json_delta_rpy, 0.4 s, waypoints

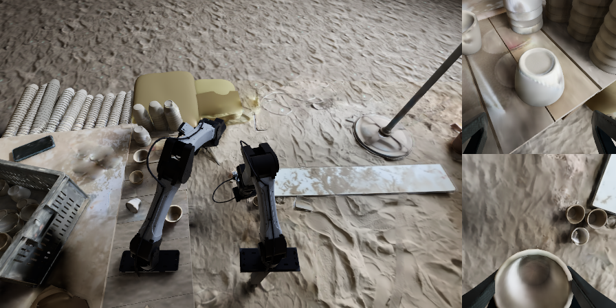R 345 -143 307, 24 4 -97, 32 -95 4, 54. L 489 135 535, 30 76 -57, 92 -38 -2, 94. Camera -187 -48 1427, 57 -3 -82, -2 -100 2

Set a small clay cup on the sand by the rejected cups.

{"right": {"position": {"x": 10.9, "y": -27.9, "z": -126.5}, "rotation": {"roll": 2.1, "pitch": -0.9, "yaw": 0.8}, "grip": 0.52}, "left": {"position": {"x": 0.2, "y": -0.1, "z": 2.1}, "rotation": {"roll": 3.6, "pitch": -2.4, "yaw": 0.1}, "grip": 0.95}}
